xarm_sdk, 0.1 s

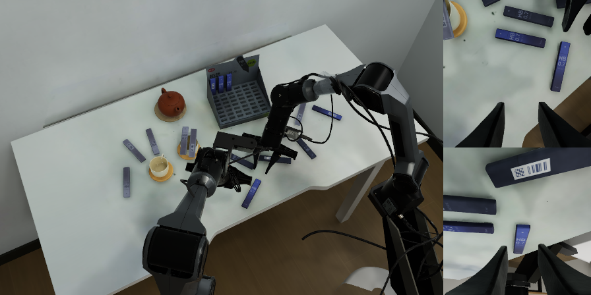R 247 -25 52, -34 46 -82, -76 -65 -5, 30. L 224 120 144, 27 -23 -94, -66 -75 -1, 30. Camera -250 365 1123, 48 -25 -84, -46 -89 0
right.set_servo_cartesian([247.2, -24.8, 51.5, -176.4, 34.3, -47.1])
right.set_gripper_position(256)
left.set_servo_cartesian([224.4, 119.9, 143.5, -179.6, -20.3, -41.4])
left.set_gripper_position(260)

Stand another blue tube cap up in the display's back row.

right.set_servo_cartesian([237.6, -17.1, 43.5, -179.8, 35.9, -54.0])
right.set_gripper_position(263)
left.set_servo_cartesian([222.4, 134.1, 152.5, -179.6, -20.3, -39.9])
left.set_gripper_position(264)
